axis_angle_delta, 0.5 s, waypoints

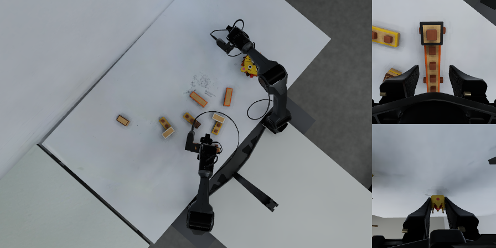R 413 -509 30, 2 -49 -87, 100 2 1, 30. L 179 48 79, 0 1 -100, -51 86 1, 56. Camera 284 52 1340, 3 -3 -100, -75 -66 0

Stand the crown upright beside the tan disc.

right position: -0.2 0.0 -0.7; rotation: -0.15 0.79 -0.59 1.0; gripper: 0.0
left position: 0.0 0.0 0.0; rotation: 0.22 -0.14 -0.97 0.1; gripper: 5.7
